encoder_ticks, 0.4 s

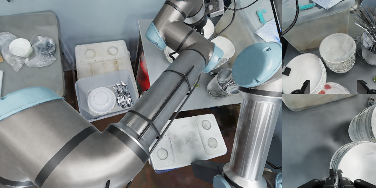R joints 79 -33 26 -68 -90 -83, 788 -412 172, -24 4 -97, -92 30 24, 8. L joints 38 -37 43 -133 -109 -134, 632 -323 230, 9 -64 -77, -96 15 -24, 88. Camera 259 88 701, 31 -18 -93, -22 -97 11
2951,1668,2340,1269,1021,1106,8,2486,1632,2541,537,805,522,88

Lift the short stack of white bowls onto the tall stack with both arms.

2972,1593,2469,1213,1026,1126,0,2486,1632,2541,537,805,522,88
